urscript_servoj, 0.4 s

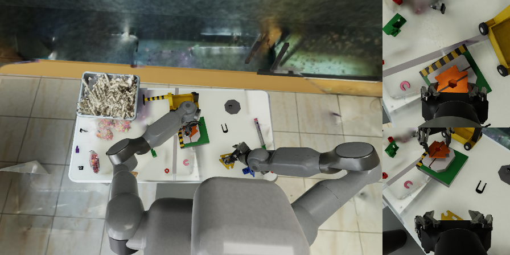R joints 28 37 -114 115 86 -13 20, 356 -154 128, 27 31 -91, 75 -67 0, 89. L joints 15 -71 37 -66 -145 -25 -77, 487 56 83, -1 -1 -100, 96 -29 0, 76. Camera 70 47 1388, 32 0 -95, 5 -100 1
servoj([0.4827, 0.6398, -1.9855, 2.0052, 1.5061, -0.2343, 0.3477]) # right
rq_move(0) # right
servoj([0.2648, -1.2463, 0.6502, -1.1582, -2.5337, -0.4312, -1.3489]) # left
rq_move(38) # left

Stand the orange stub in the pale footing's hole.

servoj([0.2638, -1.2436, 0.6512, -1.1541, -2.5346, -0.4305, -1.3476]) # left
rq_move(157) # left
